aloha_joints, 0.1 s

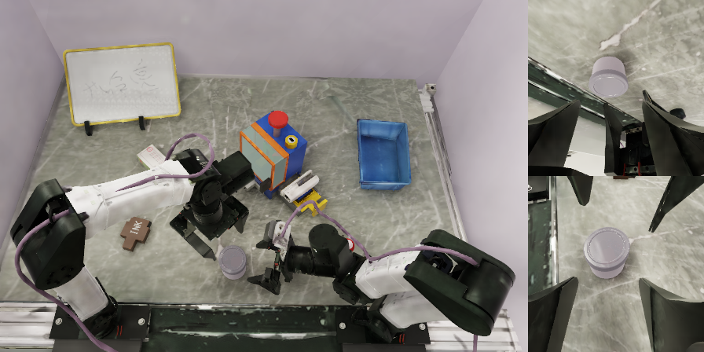R joints 52 78 5 53 -25 -8, 130 -26 61, 19 94 -29, 98 -21 -1, 77. L joints -52 95 72 -67 -1 -101, 161 48 106, 2 -1 -100, 76 -65 3, 80. Camera -175 -14 938, 52 -3 -86, 1 -100 4
[-0.909, 1.660, 1.258, -1.161, -0.021, -1.758, 0.87, 0.906, 1.357, 0.093, 0.931, -0.433, -0.134, 0.85]

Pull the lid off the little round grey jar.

[-0.936, 1.674, 1.252, -1.166, -0.009, -1.786, 0.88, 0.906, 1.357, 0.093, 0.931, -0.433, -0.134, 0.85]
